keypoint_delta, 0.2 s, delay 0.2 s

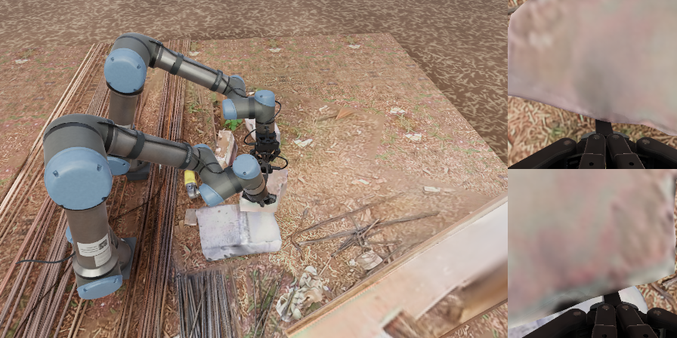R 31 946 682, 18 95 25, 96 -11 -26, 0. L 46 944 872, 2 97 -24, -99 0 -10, 0. Camera 1145, 0 74 67, 100 0 0

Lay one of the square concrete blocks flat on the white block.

R430488425502499503502499503 L428488420506500498497500497
